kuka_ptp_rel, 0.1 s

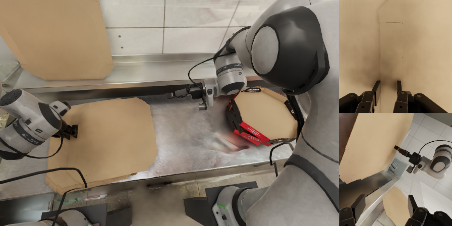R joints 12 33 -16 -128 88 96 80, 485 -96 213, 3 97 -26, -48 24 84, 71. L joints 8 28 -1 -148 -32 174 33, 394 388 54, -1 -6 -100, 8 -99 6, 30. Camera 71 -8 833, 46 -12 -88, -13 -99 7

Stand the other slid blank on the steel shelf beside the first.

R: PTP_REL {A1 0.32, A2 2.08, A3 0.35, A4 0.17, A5 -0.16, A6 1.05, A7 3.39}
R: GRIP(70.2)
L: PTP_REL {A1 -0.36, A2 0.05, A3 -0.20, A4 -0.06, A5 -0.15, A6 0.21, A7 -0.39}
L: GRIP(29.8)
